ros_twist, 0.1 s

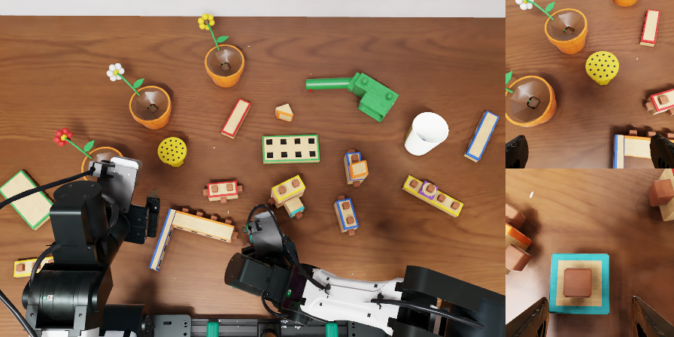R 174 13 22, 56 20 -80, 31 -95 -2, 51. L 229 237 218, 73 -6 -68, -16 -98 -9, 75. Camera 24 31 901, 34 0 -94, 0 -100 0

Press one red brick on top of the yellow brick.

right_twist: {linear: {x: 0.024, y: -0.035, z: 0.121}, angular: {x: 0.02, y: 0.05, z: -0.07}}
right_gripper: {position: 0.052}
left_twist: {linear: {x: 0.083, y: -0.105, z: -0.070}, angular: {x: 0.47, y: 0.48, z: -1.11}}
left_gripper: {position: 0.075}
